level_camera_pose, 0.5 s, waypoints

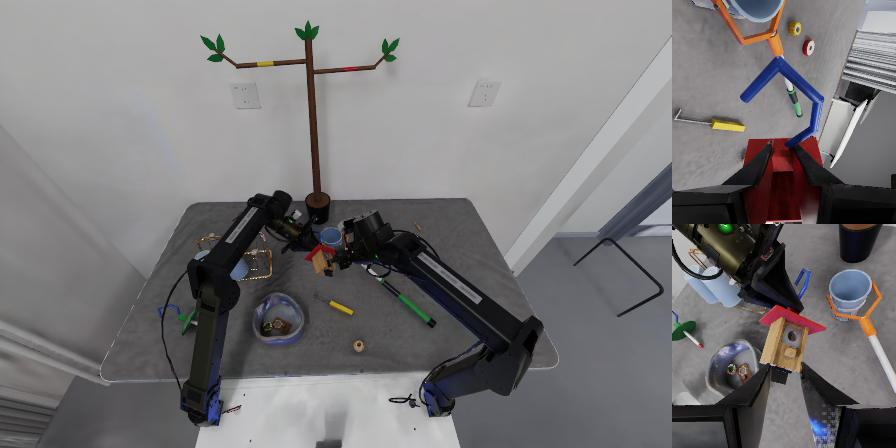R 13 599 435, -54 72 43, 81 30 51, 24. L -54 673 523, 76 64 -11, 65 -74 19, 16. Camera 880, 0 73 68, 100 -1 0
R503650359446572543581530551024 L487668381576564489565426519016

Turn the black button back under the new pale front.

R502653353461549578581479555026 L487668381576564489565426519000
